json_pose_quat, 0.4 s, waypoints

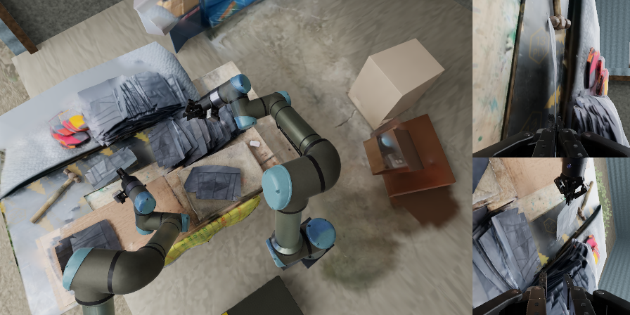R 708 -258 282, 44 63 -64, 36 53 77, 21. L 761 108 90, 88 8 -47, 47 3 88, 3. Camera 18 6 1372, 34 -26 -91, -61 -79 0
{"right": {"position": [0.708, -0.258, 0.282], "rotation": [0.128, 0.270, 0.865, 0.403], "gripper": 0.021}, "left": {"position": [0.761, 0.108, 0.090], "rotation": [0.344, 0.581, 0.631, 0.383], "gripper": 0.003}}

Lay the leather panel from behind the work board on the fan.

{"right": {"gripper": 0.022}, "left": {"position": [0.704, 0.136, 0.154], "rotation": [0.268, 0.411, 0.713, 0.501], "gripper": 0.000}}
